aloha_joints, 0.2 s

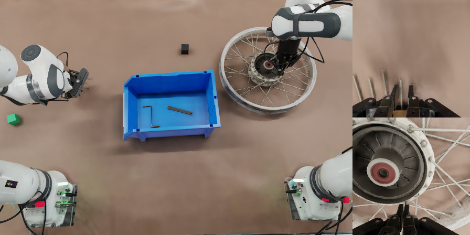R joints 5 16 5 -120 -1 113 2, 453 -443 111, -40 -7 -91, 18 -98 0, 2. L joints -13 12 0 -152 -22 171 120, 426 462 14, 6 -2 -100, -94 35 -6, 16. Camera -81 4 1065, 33 1 -94, -1 -100 -1
[-0.224, 0.217, -0.002, -2.655, -0.388, 2.986, 2.096, 0.19, 0.080, 0.276, 0.094, -2.102, -0.025, 1.973, 0.036, 0.03]

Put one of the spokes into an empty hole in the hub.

[-0.228, 0.223, 0.001, -2.645, -0.383, 2.982, 2.091, 0.00, 0.080, 0.287, 0.094, -2.104, -0.026, 1.985, 0.037, 0.30]
